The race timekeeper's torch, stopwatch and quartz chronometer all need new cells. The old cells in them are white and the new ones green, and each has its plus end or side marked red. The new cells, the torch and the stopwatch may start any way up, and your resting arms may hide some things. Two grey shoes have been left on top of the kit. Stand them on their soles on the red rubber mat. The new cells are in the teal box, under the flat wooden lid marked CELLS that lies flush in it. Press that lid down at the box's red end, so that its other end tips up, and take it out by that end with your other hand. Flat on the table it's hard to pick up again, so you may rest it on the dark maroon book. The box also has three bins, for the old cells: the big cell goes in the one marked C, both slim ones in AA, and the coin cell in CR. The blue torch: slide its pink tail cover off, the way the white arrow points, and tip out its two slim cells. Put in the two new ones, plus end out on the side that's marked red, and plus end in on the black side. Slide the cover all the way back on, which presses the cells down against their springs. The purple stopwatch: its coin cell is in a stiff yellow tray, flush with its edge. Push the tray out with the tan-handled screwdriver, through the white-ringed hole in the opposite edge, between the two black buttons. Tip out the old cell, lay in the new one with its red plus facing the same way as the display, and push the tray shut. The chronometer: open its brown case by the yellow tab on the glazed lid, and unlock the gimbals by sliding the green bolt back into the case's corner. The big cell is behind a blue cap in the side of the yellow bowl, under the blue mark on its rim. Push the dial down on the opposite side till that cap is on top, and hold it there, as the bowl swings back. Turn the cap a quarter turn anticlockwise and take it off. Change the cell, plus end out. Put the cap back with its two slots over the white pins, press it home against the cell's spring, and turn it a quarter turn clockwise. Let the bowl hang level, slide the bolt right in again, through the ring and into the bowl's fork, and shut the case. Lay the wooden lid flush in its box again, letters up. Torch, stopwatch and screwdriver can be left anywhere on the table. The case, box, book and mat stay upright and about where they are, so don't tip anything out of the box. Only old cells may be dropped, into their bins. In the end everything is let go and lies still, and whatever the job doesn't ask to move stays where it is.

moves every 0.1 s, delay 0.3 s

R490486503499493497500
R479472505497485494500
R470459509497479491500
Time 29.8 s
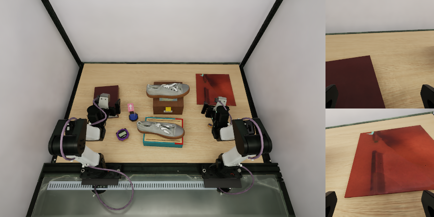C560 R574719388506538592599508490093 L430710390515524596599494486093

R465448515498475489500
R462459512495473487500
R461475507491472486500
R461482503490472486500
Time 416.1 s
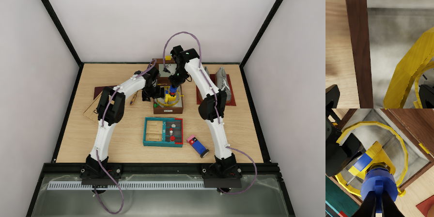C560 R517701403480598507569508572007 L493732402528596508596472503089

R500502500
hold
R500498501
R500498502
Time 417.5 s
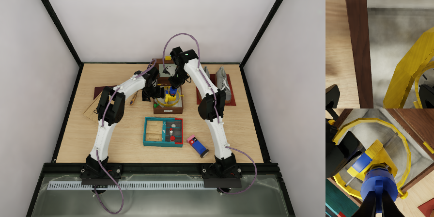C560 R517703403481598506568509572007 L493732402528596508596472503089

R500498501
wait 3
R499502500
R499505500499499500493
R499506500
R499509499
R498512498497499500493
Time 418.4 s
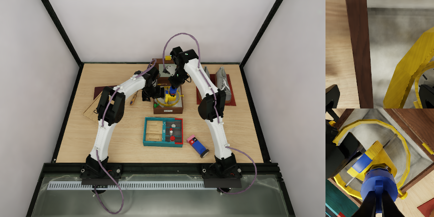C560 R516703404480598506568509572007 L493732402528596508596472503089

R498513498497499500493
R499513497496499500493
R499513497496499499493
R499512496496499499493
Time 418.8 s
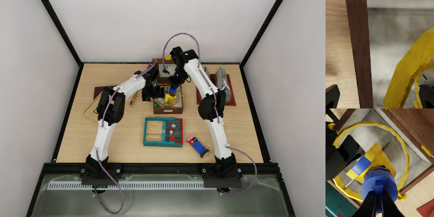C560 R516703404480598507568509573007 L493732402528596508596472503089

R499512496496500499493
R500511497496500499493
R500511497496500500493
R500510497496500500493
R500507497
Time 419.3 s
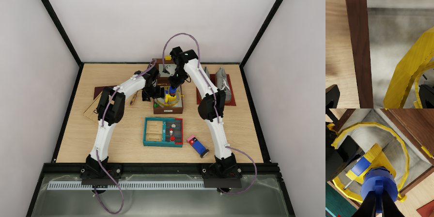C560 R516704404480598507568509573007 L493732402528596508596472503089

R500506496
R500505497
R500505497
R500504497
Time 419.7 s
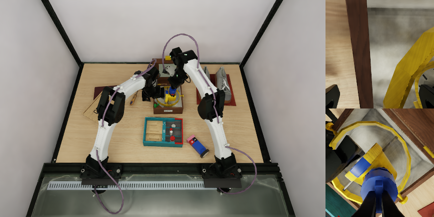C560 R516705404480598506568510573007 L493732402528596508596472503089

R500504497
R501504498
R501504498
R501503498
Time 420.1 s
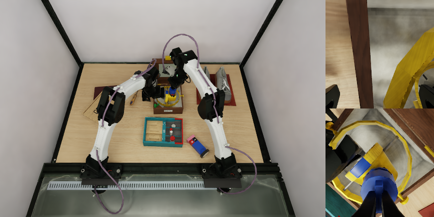C560 R516705404479598505568511572007 L493732402528596508596472503089

R501503498
R501498497500499499493
R501494496500499500493
R501494496
R502494496
R501494496
R501494496
R501494496
R501494496
R501494496
R501494497
R501494497
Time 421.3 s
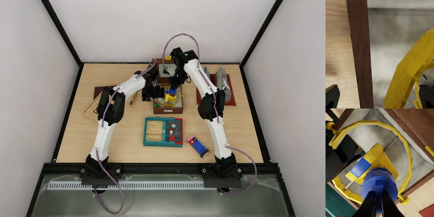C560 R516705404479598505568511573007 L493732402528596508596472503089

R500494498
R501494499
R501494499
R500494501
R499494504503500501493
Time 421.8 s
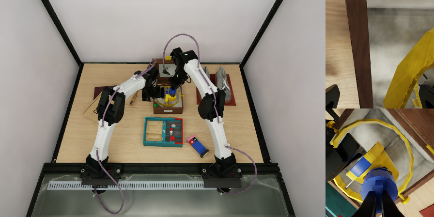C560 R516705403479598503568512573007 L493732402528596508596471503089

R498493504503500501493
R498493504503500501493
R499494504503500501493
R499494504503500501493
R498494504503500501493
R498494504503500501493
R499496504
R499496504
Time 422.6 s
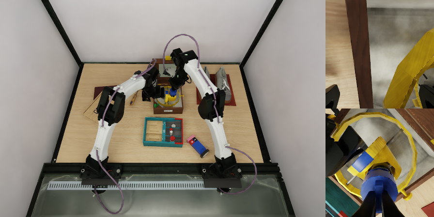C560 R517705402480598502567513573007 L493732402528596508596471503089

R499498503
R500499502
hold
hold
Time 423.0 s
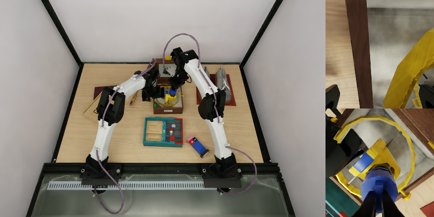C560 R516704402479598503567512573007 L493732402528596508596471503089

hold
hold
R501502499
R500505499500500499493
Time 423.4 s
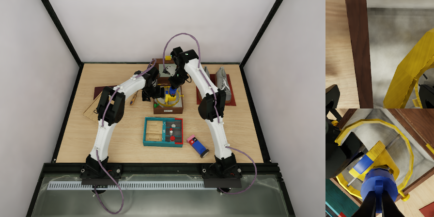C560 R516703403478598504567511573007 L493732402528596508596471503089

R500507498501500498493
R499510498502500498493
R499512498503500498493
R498509501
R499507503
R499506504
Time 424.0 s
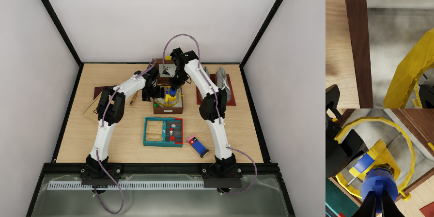C560 R516705402480598505567510574007 L493732402528596508596471503089

R500507501
R501507499
R501507499
R501506499
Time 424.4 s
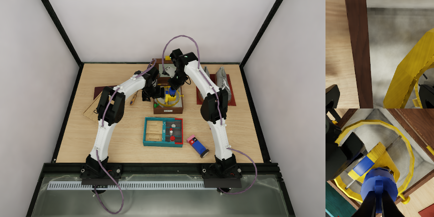C560 R516705403479597508567508574007 L494732402528596508596471503089

R501506499
R501506499
R500506499
R500506499
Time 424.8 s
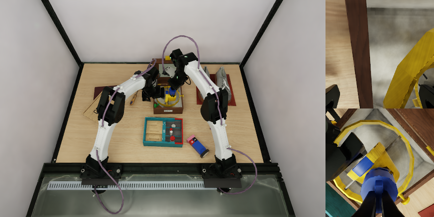C560 R516705403479597509567508574007 L494732402528596508596471503089

R500506498
R500505499
R500505499
R500505499
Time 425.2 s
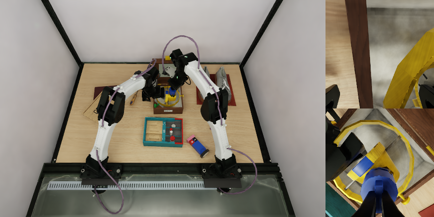C560 R516705403479597509567508574007 L494732402528596508596471503089

R500505499
R500505499
R500505499
R500505499
R500505499
R500505499
R500504499
R500504499
R500504499
R501500499
R501496499
R501492500
R502488499
R502489499
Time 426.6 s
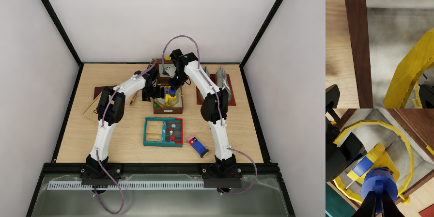C560 R516705403479598508567508574007 L494732402528596508596471503089

R502489499
R502489499
R502489500
R501489500
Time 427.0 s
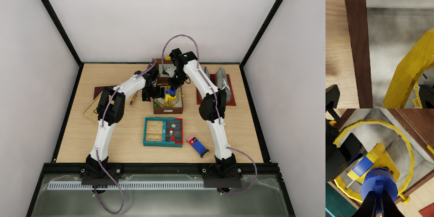C560 R515705403480598507567509574007 L494732402528596508596471503089

R502489501
R501489501
R500490503
R500492503
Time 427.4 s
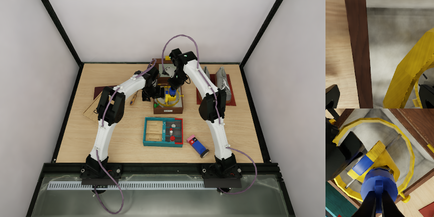C560 R516705402481598505567509573007 L494732402528596508596471503089

R500494503
R500494503
R500495502
R501497501
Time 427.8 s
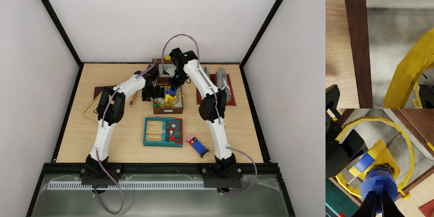C560 R516704402481598506567509574007 L494732402528596508596471503089

R501498500
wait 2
R500502500500500500493
R499505500
R500506500499500499493
R499509500
R500509501
R500510501500500498493
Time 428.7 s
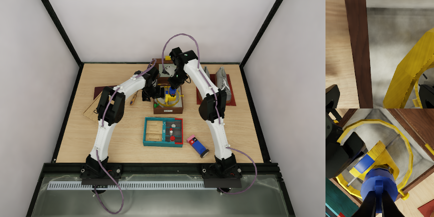C560 R516704402481598506567508574007 L494732402528596508596471503089

R500509501
R499504502
R498503502
R498503501
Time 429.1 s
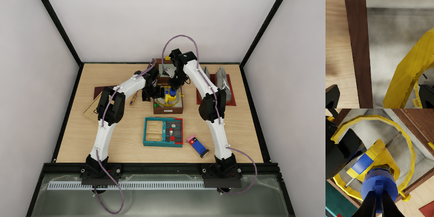C560 R516706402482598506567508573007 L494732402528596508596471503089

R498503501
R498503501
R498503500
R498503500
R499503500
R500502499
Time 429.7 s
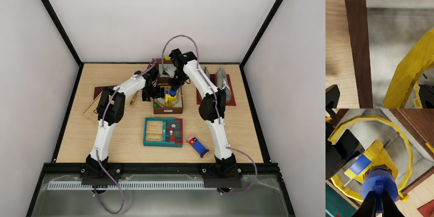C560 R516706403482598507567507574007 L494732402528596508596471503089

R501502499
R501502499
hold
hold
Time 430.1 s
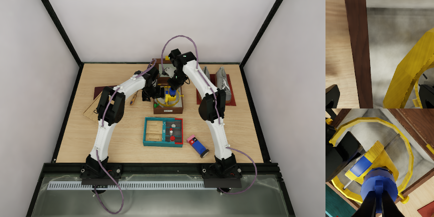C560 R516706403483598506567507574007 L494732402528596508596471503089

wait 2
R499502500
R499506500
R499505499
R498504500
R498501500
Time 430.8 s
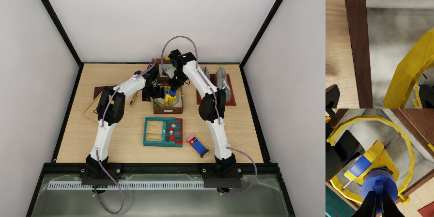C560 R516708402483598506567507574007 L494732402528596508596471503089

R499499500
R498499500
R498501499501501501493
R498501499
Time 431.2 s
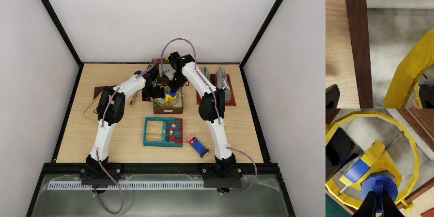C560 R516711402483598505567508574007 L494732402528596508596471503089

R498501499
R498501499
R498501499
R498501499
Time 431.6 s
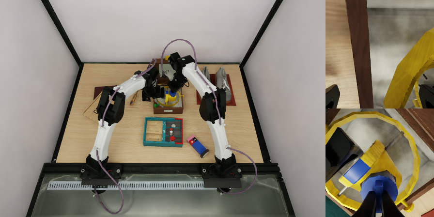C560 R516711402483598506568507573007 L494732402528596508596471503089

R498501499
R498501499
hold
hold
hold
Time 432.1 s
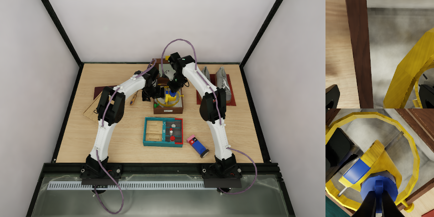C560 R516711402483598506568507573007 L494732402528596508596471503089

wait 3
R499501499500508500493
R498500499499516500493
R499500499499523500493
R499500500499527500493
R499500499500529500493
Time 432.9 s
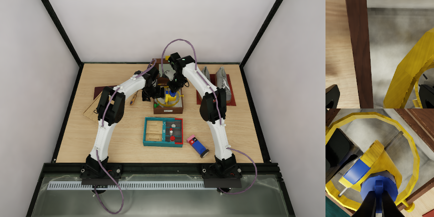C560 R516711402483598507572507570007 L494732402528596508596471503089

R499500499500530500493
R499500499500531500493
R499500499500531501493
R499500499500531501493
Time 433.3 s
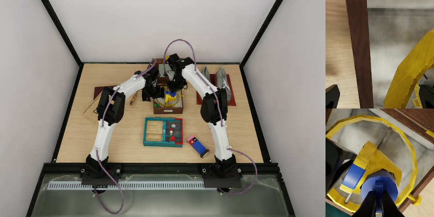C560 R516711402487598512588506547007 L493732402528596508596472503089

R499500499500532501493
R499500499500532501493
R500500499500532501493
R500501499499531502493
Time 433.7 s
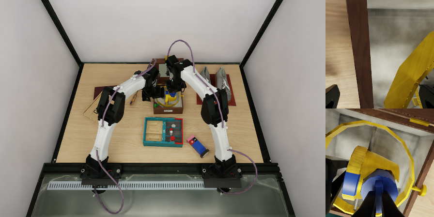C560 R516711402491598516597505523007 L493732402528596509596472503089

R500500500499531502493
R500500500499531502493
R500500500498532502493
R500500500497532501493
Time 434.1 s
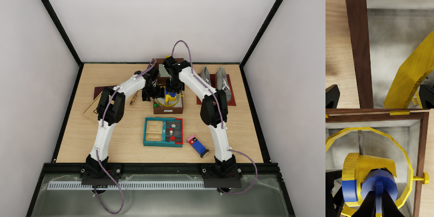C560 R516711403496598519600505495007 L494732402528596509596472503089

R500500500497532501493
R500501500496532501493
R500501500496531501493
R500501500496531501493
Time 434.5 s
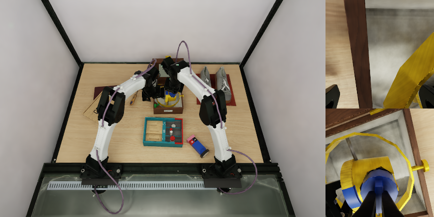C560 R516711403500598519594506466007 L494732402528596508596471503089

R501502500496531501493
R500502499497523501493
R500502499498515501493
R500502499499508500493
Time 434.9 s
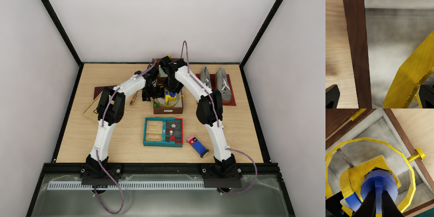C560 R516711403504599515581506441007 L494732402528596508596471503089

R500502499499504500493
hold
hold
hold
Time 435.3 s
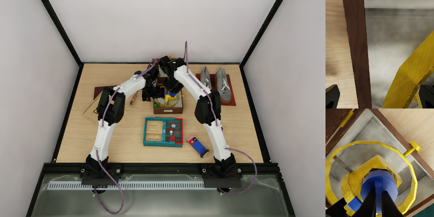C560 R516711403505599515573506432007 L494732402528596508596471503089

hold
hold
hold
hold
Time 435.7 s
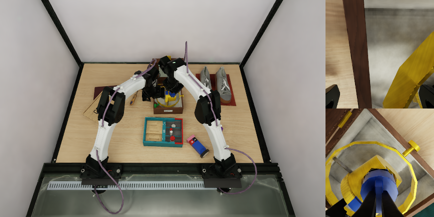C560 R516711403505599514572506431007 L494732402528596508596471503089

hold
R500499500499500500518
R500496500499500500518
R501496500499500499516
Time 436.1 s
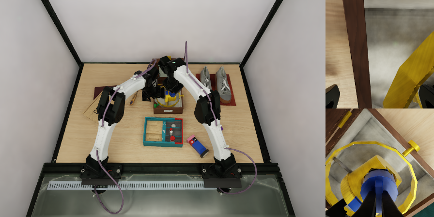C560 R516711403505599514572506431007 L494732402528596508596471503089

R505495500
R511477500502501499500
R513460500505501501500
R513462500505501501500
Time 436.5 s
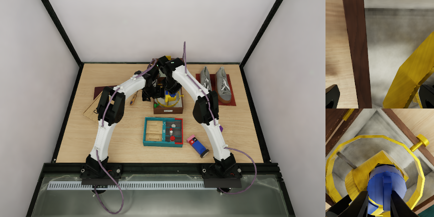C560 R514711403504599513573506432024 L494732402528596508596471503089

R513471500504501500500
R513479499
R513480500
R512480501503501500500
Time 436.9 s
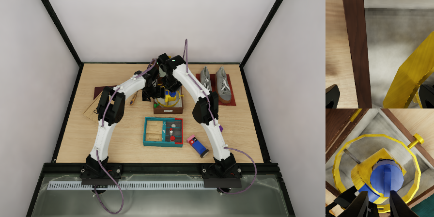C560 R514706403502599515573508432024 L494732402528596508596471503089

R512480502503501500500
R509480501504500500500
R508482502504500500500
R507486502503500500500
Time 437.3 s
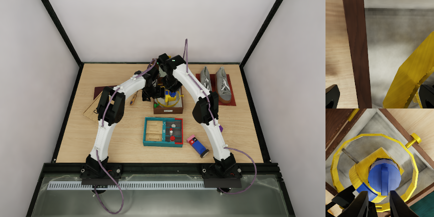C560 R514706402503599514573507432024 L494732402528596508596471503089

R506495502
R504504502
R501507502
R499507502
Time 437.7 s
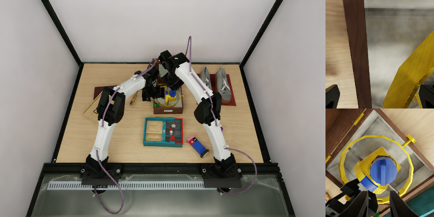C560 R516700402502599517572510431024 L494732402528596508596471503089

R499507502
R499507502
R499507501
R499507501
